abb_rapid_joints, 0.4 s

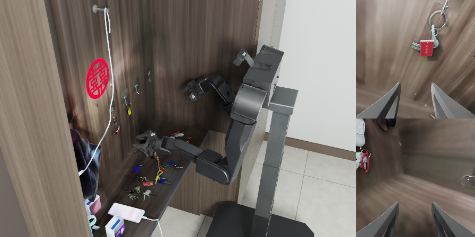R joints -13 -1 -3 -122 114 82 -24, 440 -234 269, 79 -2 -61, 61 0 79, 47. L joints 10 -2 -16 82 27 20 4, 538 165 202, 100 8 -5, 10 -93 36, 45. Camera -212 1463 1355, 31 -76 -56, -93 -38 0
T_ROB_R: MoveAbsJ [-12.8,-1.2,-3.2,-122.3,113.7,82.0,-23.7], vmax, fine, tool0;
T_ROB_R: g_MoveTo 46.8;
T_ROB_L: MoveAbsJ [9.6,-2.5,-15.8,81.5,27.2,19.6,4.2], vmax, fine, tool0;
T_ROB_L: g_MoveTo 44.8;

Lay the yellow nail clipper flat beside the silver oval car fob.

T_ROB_R: g_MoveTo 47.8;
T_ROB_L: MoveAbsJ [7.8,-2.9,-16.0,88.8,24.6,29.9,-15.6], vmax, fine, tool0;
T_ROB_L: g_MoveTo 46.4;
